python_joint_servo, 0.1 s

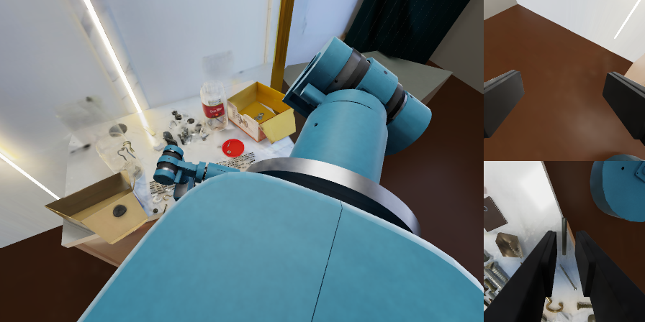R joints 113 -98 71 80 0 -105 -6, 387 -330 18, 0 0 -100, -44 90 0, 16. L joints -79 -88 105 -102 18 45 -21, 527 426 45, 74 2 -67, 0 -100 -3, 72. Torso joints 343. Base. Head -63 54. Camera 27 -56 841, 26 -52 -81, -89 -45 0
right.servo_j([1.977, -1.717, 1.247, 1.398, -0.001, -1.826, -0.104])
right.gripper.move(0.016)
left.servo_j([-1.382, -1.539, 1.834, -1.778, 0.318, 0.791, -0.372])
left.gripper.move(0.072)
torso.move(0.343)
base.move(0.000, 0.000, 0.000)
head.move(-1.099, 0.948)

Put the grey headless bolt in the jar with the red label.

right.servo_j([1.974, -1.701, 1.228, 1.392, 0.017, -1.815, -0.092])
head.move(-1.098, 0.948)
